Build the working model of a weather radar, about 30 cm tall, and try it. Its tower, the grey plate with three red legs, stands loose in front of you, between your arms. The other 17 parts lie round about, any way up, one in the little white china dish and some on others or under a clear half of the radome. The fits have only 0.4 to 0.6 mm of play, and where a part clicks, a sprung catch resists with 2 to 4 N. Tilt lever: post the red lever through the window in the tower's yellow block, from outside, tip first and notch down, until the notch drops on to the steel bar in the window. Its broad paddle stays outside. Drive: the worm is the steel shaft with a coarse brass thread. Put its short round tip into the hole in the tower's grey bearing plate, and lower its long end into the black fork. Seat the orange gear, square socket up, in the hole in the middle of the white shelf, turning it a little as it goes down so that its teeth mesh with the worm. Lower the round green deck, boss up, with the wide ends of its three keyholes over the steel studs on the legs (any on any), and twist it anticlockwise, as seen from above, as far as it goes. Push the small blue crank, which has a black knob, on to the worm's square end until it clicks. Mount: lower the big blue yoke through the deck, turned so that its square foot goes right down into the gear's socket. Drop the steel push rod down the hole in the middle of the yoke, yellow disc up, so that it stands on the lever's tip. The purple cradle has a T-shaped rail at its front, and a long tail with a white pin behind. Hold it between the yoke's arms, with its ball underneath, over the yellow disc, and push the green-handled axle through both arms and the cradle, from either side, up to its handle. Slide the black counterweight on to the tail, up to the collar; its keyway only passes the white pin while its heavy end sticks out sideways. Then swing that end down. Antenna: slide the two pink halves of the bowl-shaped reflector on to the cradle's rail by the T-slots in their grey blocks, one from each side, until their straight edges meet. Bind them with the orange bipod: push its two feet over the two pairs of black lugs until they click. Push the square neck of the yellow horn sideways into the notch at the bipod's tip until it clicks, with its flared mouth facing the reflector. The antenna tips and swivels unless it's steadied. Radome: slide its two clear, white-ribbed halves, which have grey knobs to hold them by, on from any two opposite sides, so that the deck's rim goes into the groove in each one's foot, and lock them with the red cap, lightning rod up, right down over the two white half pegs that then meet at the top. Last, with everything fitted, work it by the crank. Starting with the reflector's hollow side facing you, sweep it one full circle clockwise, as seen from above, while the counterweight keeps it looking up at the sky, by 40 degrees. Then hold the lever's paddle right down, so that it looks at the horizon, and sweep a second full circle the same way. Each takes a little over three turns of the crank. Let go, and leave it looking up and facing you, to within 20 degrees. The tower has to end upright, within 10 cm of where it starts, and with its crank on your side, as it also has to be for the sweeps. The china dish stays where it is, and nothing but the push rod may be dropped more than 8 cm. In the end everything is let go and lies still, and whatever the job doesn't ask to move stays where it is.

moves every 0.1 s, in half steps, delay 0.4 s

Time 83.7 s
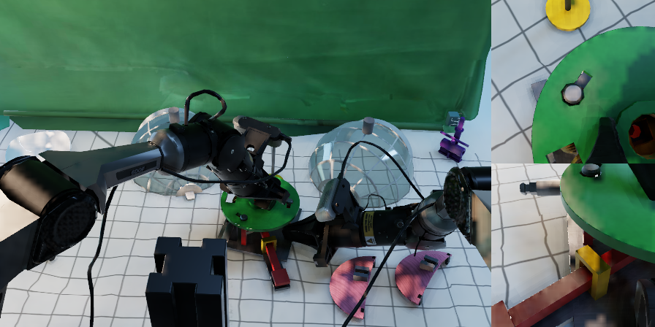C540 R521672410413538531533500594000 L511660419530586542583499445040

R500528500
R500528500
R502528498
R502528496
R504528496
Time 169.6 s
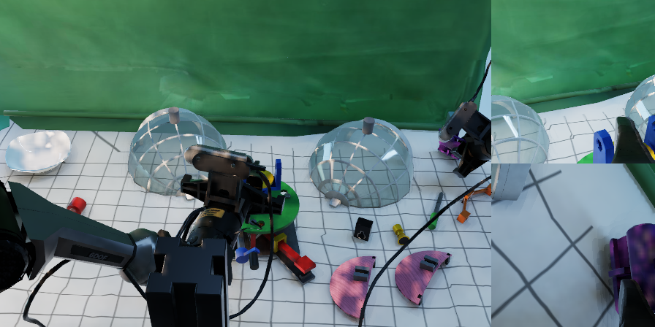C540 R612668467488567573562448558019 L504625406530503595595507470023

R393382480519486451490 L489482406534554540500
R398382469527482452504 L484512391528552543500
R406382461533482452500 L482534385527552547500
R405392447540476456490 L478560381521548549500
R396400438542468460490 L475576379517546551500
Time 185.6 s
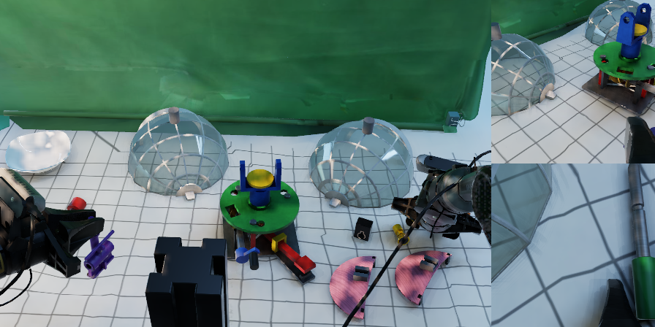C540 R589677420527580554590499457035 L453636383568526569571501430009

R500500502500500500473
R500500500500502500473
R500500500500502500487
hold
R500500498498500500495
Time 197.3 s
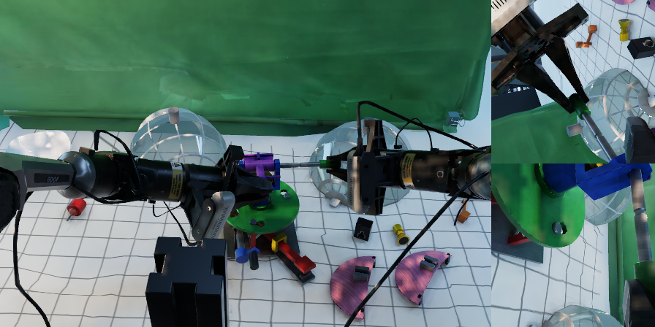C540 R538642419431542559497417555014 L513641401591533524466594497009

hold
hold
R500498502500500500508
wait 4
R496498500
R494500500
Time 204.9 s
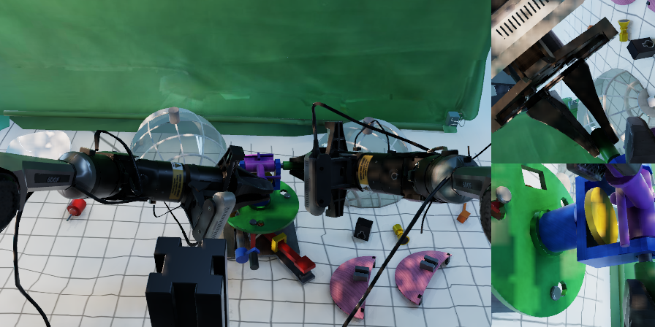C540 R523642418432542560498417555014 L513641401591534524466594497009

R492500500
R494500500
R494500500
R496498500
R496498500
hold
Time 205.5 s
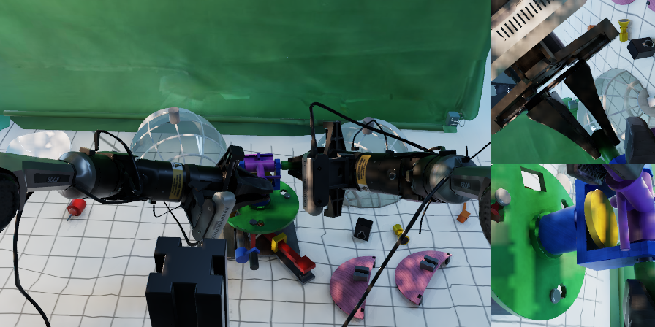C540 R522642418432542560497416555014 L513641401591534524466594497009

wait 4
R502500500498500500514 L500500500502500500514
R502500500498500502514 L500500500502500500514
R504504500500500498508 L500500500500500500510
R512510503
R512512503500502494500
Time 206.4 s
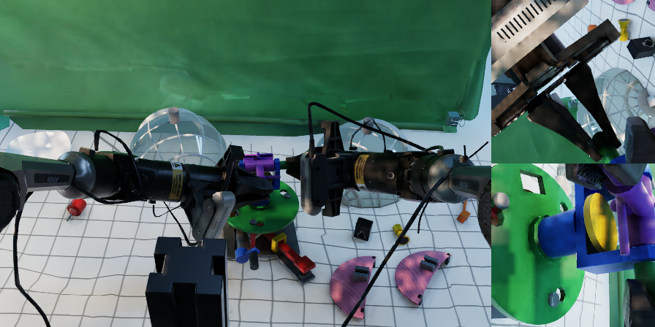C540 R521641418431541560498417555020 L513641401591534524466594497011

R512512503500502494500
R516508499 L494498498
R522504497 L486496499
R533494484 L468492494
R543484472 L453488491
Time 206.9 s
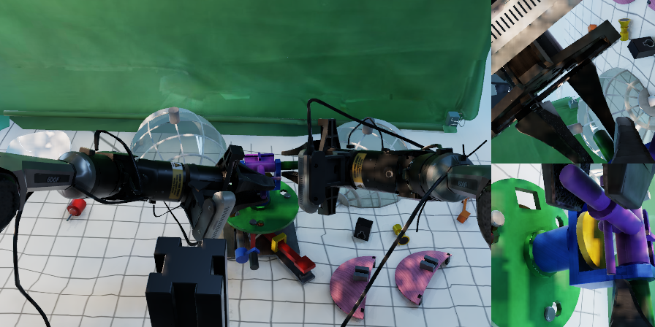C540 R520640417429540558498417555027 L513641401591533524466594497022

R548476461 L443484485
R546472455 L439484481
R536476460 L449486481
R528482464 L459492484
R515490477 L475498489
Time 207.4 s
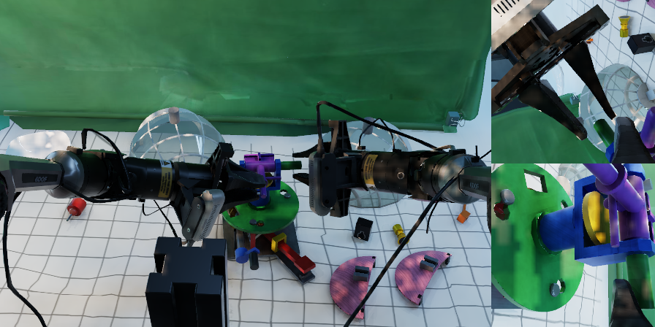C540 R525639415431542560497416555027 L508638401591533525467594497022

R507494486 L488502493
R501498490 L494504494
R502498492 L496504496
R502498492 L496504496
R502496492 L496504496
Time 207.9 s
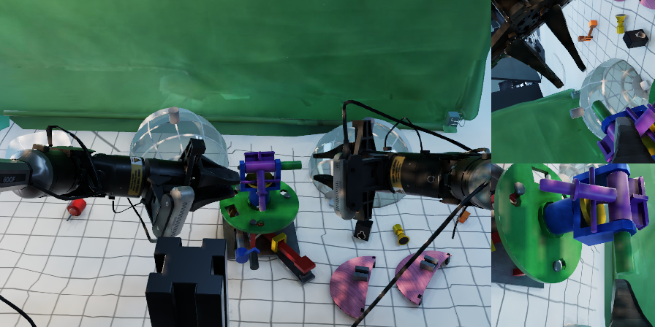C540 R532635410431542560496416555027 L500635398591532525467594498022

R502498494 L496504498
R500498496
hold
hold
hold
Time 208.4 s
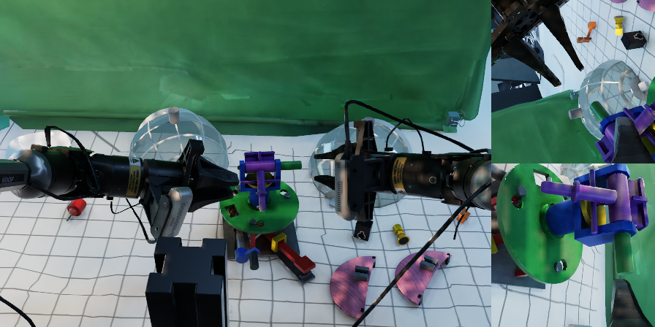C540 R532635409431541559497417555027 L500636398591533524467594497022

hold
R505500512498508502500
R509498524496516504500
R523494549491536511507
R536490572487552515507
R553488589481570523507
R563490597478580529500
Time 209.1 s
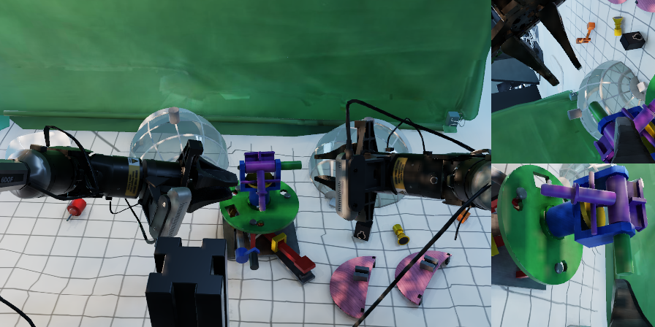C540 R532635410431541560499417556027 L500636398591533524467594497022

R571502588474584535506
R574510576472584538500
R561514557470578542505
R549514545470572546500
R551530525466576544505
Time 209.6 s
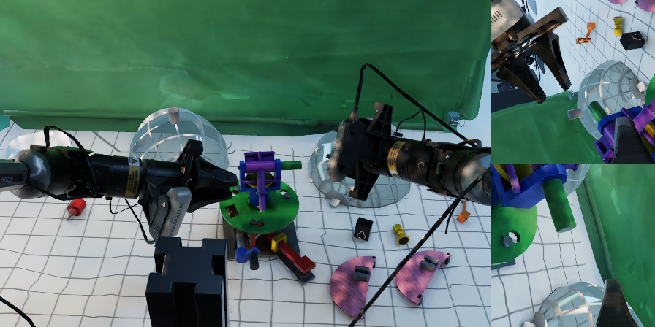C540 R542633425457541580538427558040 L500636398591533524467594497022

R561546511462582538500
R556556491458582538500
R543558478458580540500
R522560463456576540500
R509562451454572543500
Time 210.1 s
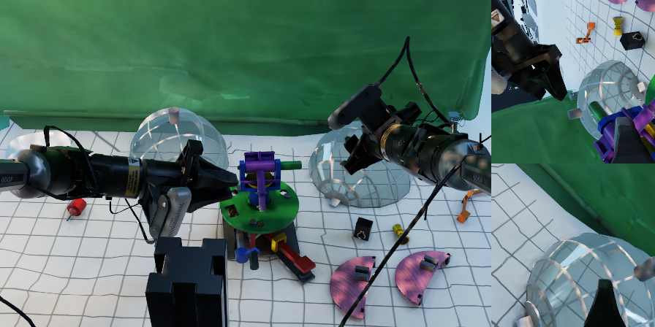C540 R554637432490552585582456537047 L500636398591533524467594497022

R492564434452570541500
R480564423450570539500
R470556420450562535500
R464548420452554531500
R466536434463540522500
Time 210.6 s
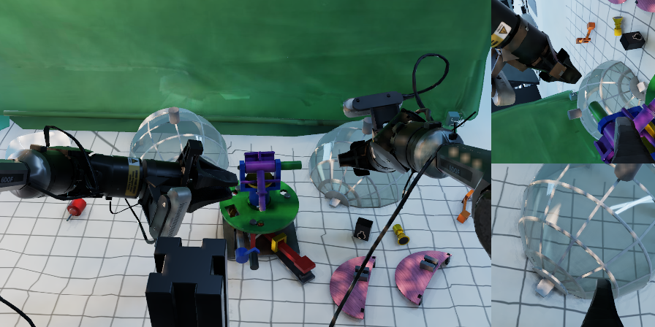C540 R560648425513576564599488494047 L500636398591533524467594497022

R471526449471528514500
R480514471482516507500
R489508487490506503500
R494506494494500500500
R494504496
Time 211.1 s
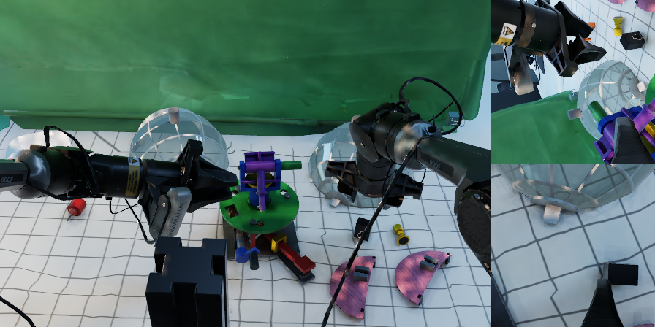C540 R555656410514592536592502460047 L500636398591533524467594497022

R494504496
R494504496
R496504498
R498502498
hold
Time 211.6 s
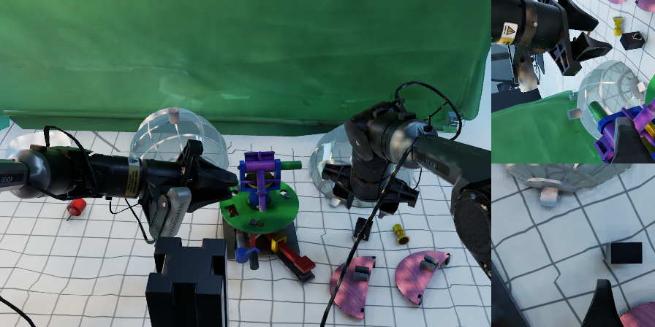C540 R553657409513593533590502457047 L500636398591533524467594497022

hold
hold
hold
R502508502
R506514506500500498500
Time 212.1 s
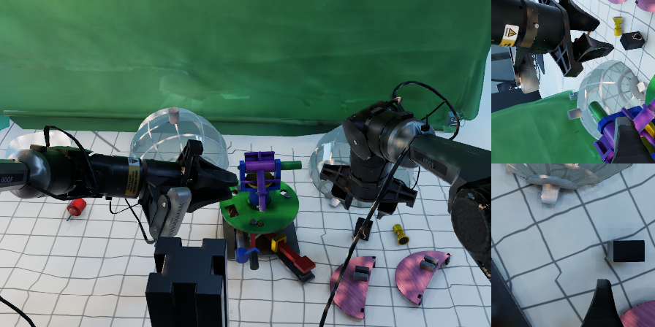C540 R553657409514594532590502457047 L500636398591533524467594497022

R509528510
R511538511
R511548517
R517556519
R519558519
R519554517
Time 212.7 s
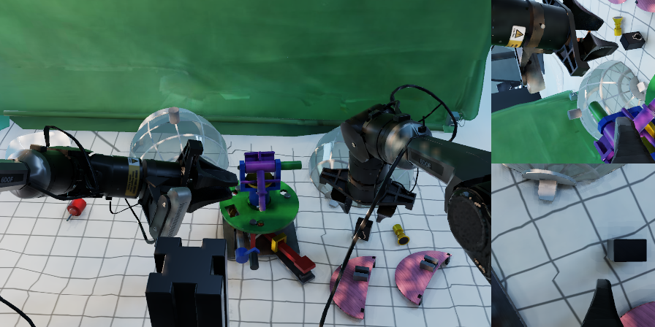C540 R553661409514594530591500458047 L500636398591533524467594497022

R515542515
R513532511
R513524509
R512518505
R510512503
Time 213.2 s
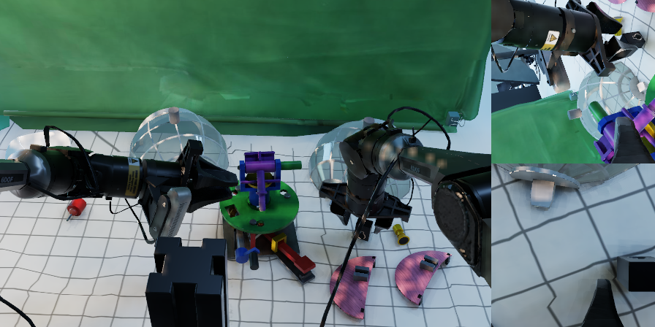C540 R554671412514594530591500459047 L500636398591533524467594497022

R510508501
R510506501
R510504501
R510504501
R508504502
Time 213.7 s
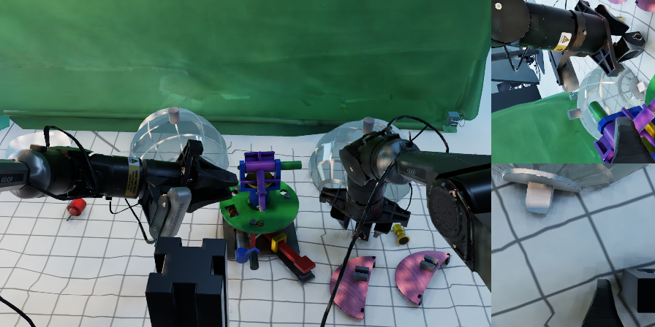C540 R555674413514594530591500459047 L500636398591533524467594497022

R504502500
hold
hold
R500500500500500500471
R500498500500500500471
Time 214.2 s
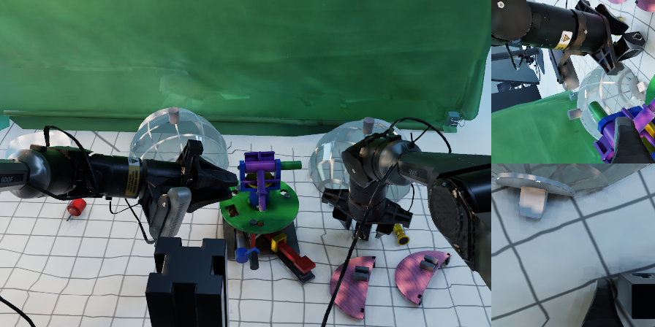C540 R556674414514594531591500458047 L500636398591533524467594497022

R500498500500500500485
R500500500500500500493
R500500500500500500493
R500500500500500500493
hold
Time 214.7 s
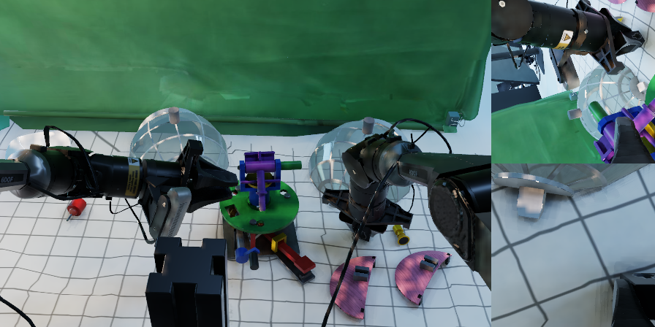C540 R556674413514594531591500458026 L500636398591533524467594497022

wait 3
L488496503494494498500
L476494505488488497500
L451486511475476491500
L429476514465464486500
L405470515455452478500
L390468512446444473500
L384470508442440467500
L386470502442438463500
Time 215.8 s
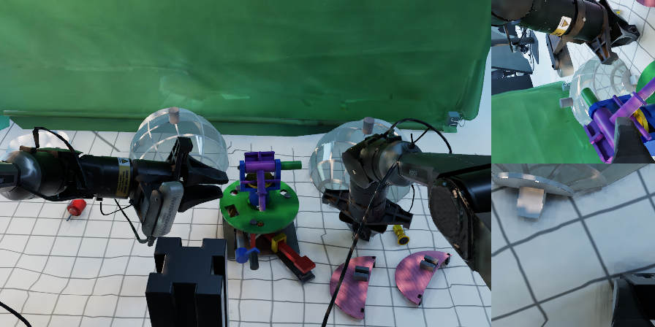C540 R556674413514594531591500458026 L493635399589533530471594483022

L390474496446438459500
L391478490447438455500
R498492500 L395484486449438453500
R498484500 L399486481451438449500
R506464500 L405490475455438446500
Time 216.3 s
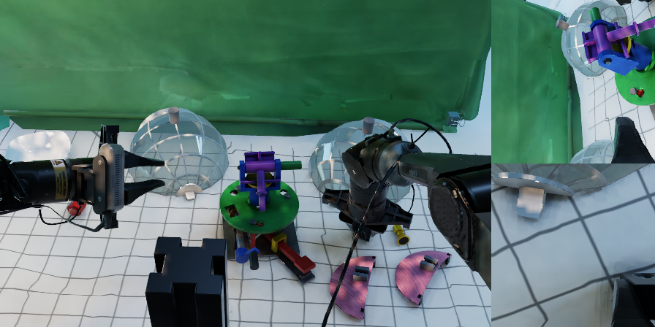C540 R556674413514594531591500458026 L469629400579532553506582442022

R510444499 L408492471459438444500
R532414498 L414496469463438442500
R550394497 L416500467465438440500
R559390487 L426504468471444442500
R559396477 L436506471475450447500
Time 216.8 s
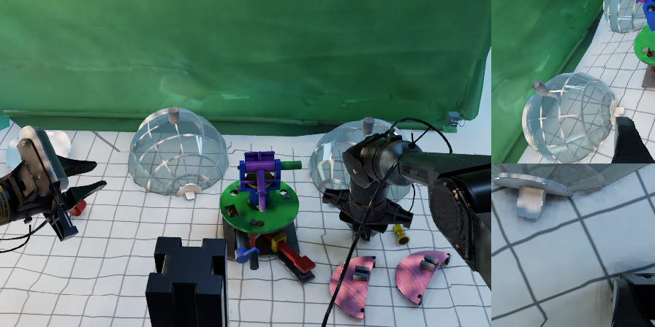C540 R557672413515594530591499458026 L448627395561529574557548434022

R514418465500492502490 L453504479484462461500
R472436461498486502490 L467502486490472470500
R417462450498482502504 L480500493495484484500
R378480439496478502500 L488498499498490492500
R360492426496478502490 L492496500500494498500
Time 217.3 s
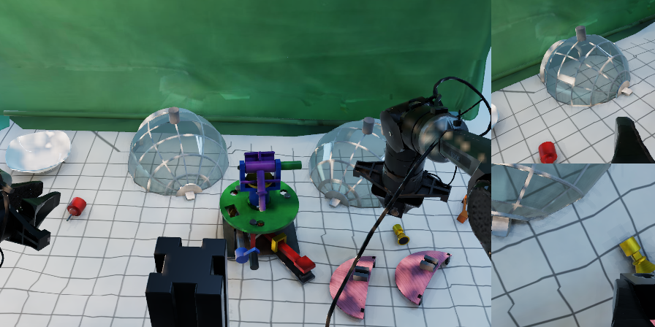C540 R568654410515594530590499457026 L434628387541527587589508455022

R361496417498478500490 L494498500
R369496409498480500504 L494498502
R377494403500480500500 L494500502
R386494392500478500490 L496500502
R394494384502478500490 L496498500
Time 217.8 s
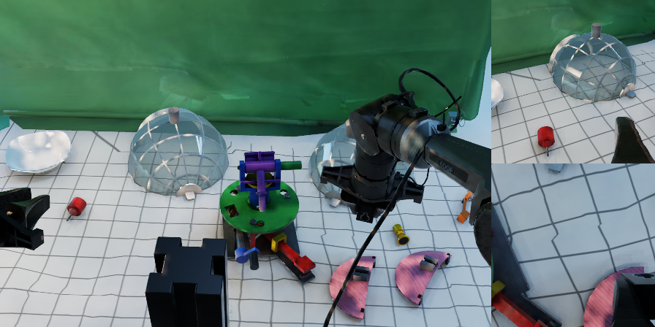C540 R546651398509595531596500472026 L432628386538526589592500461022

R402498385502478498504
R408502391502480498500
R407518419502484500490
R403532443502488500490
R403558475502494500504
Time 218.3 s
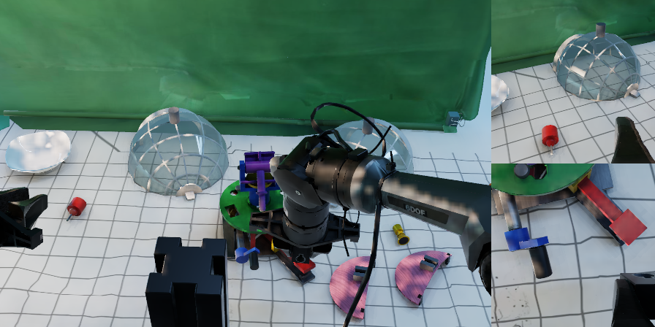C540 R520652377503594533599500489026 L432628387536526589593501462022

R398574500
R412574511504498504490
R428570510
R454550506502498504504
R470536504
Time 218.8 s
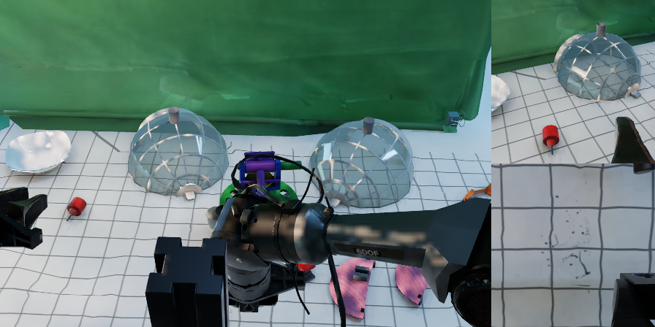C540 R503660365503595532600498496026 L431628387536526590593501462022

R482516503502498504490
R486506501
R490502499502498502504
R494500498
R494500496500498500490
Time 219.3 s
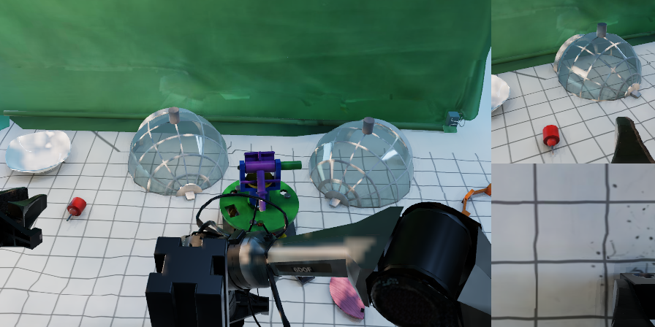C540 R494674366503594533600499496026 L431628387536526590593501463022

R494500496
R494500496500498500504
R494498496
R494498496500498500490
R496498498
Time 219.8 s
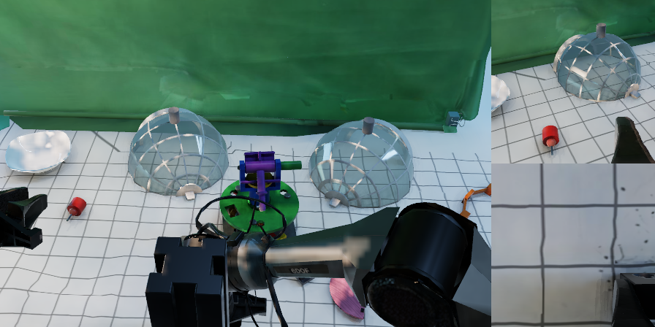C540 R493674367502594534600499496026 L432628387536526590593501462022

R498498500500500500504
hold
R498498500500500500518
R498498500500500500518
R500498500500500500510
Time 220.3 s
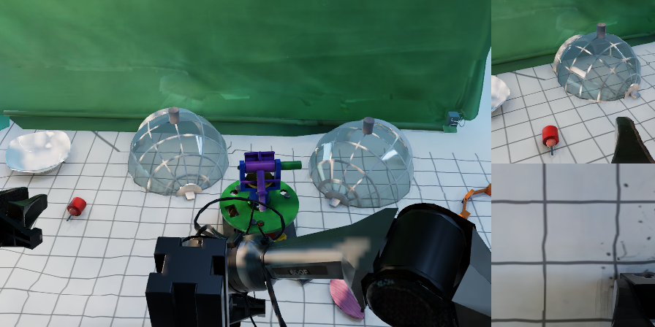C540 R493674366502594534600499497026 L432628387536526590593501462022

hold
hold
hold
R500494498
R500486496
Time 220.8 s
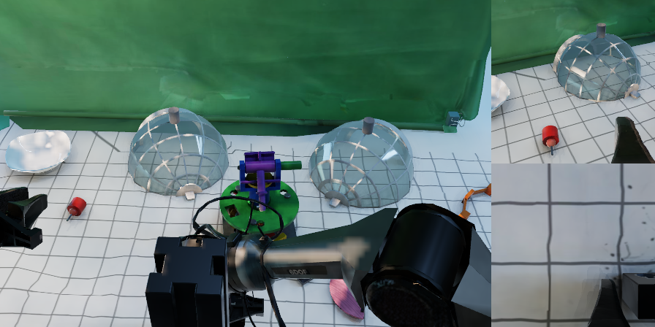C540 R492674366501594534600500497043 L432628387536526590593501462022

R499466488
R501446480
R501428474
R502420470
R505432474
R505444478
R505468488
R506482492
R506490496
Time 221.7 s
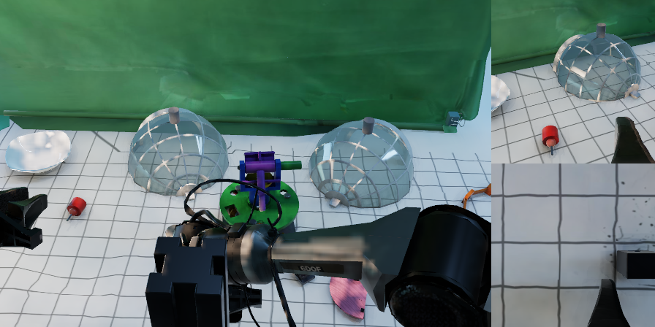C540 R491661362501594534600500497043 L432628387536526590593501462022

R504492496
R504492496
R504492498
R502494498
R502496498
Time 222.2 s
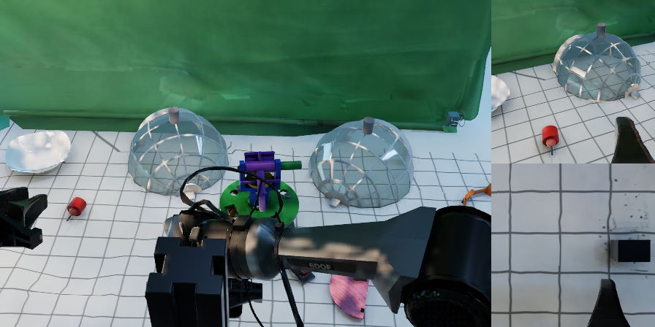C540 R492658361501594534600500497043 L432628387536526590593501462022

hold
hold
hold
hold
R510496499502500502500
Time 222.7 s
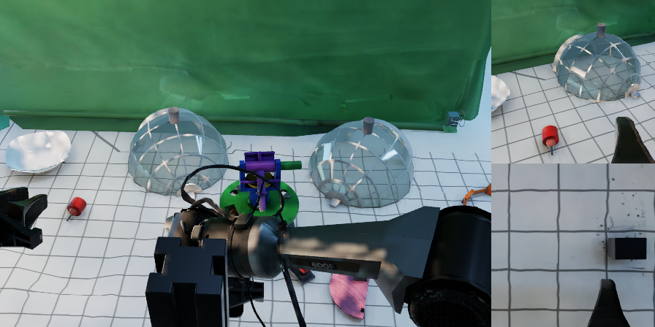C540 R492657361501594534600500497043 L432628387536526590593501462022

R518490499
R533488516506502506500
R542486536510502507500
R552484571521500511500
R558480601529498514500
R565478621535494516500
R569476630539490518500
